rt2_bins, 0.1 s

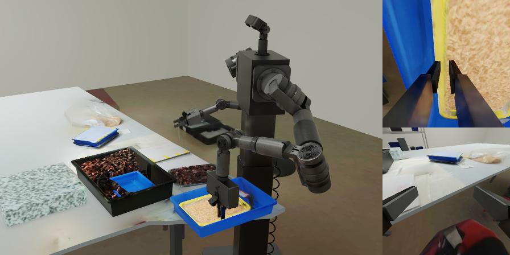R 381 -420 87, 93 0 -36, -1 -100 -3, 80. L 276 524 44, 0 -1 -100, 40 -92 1, 12. Camera 528 1773 863, -10 -93 -34, -99 11 0

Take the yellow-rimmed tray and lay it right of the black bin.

0 140 134 134 132 143 131 6 128 128 129 128 128 128 255
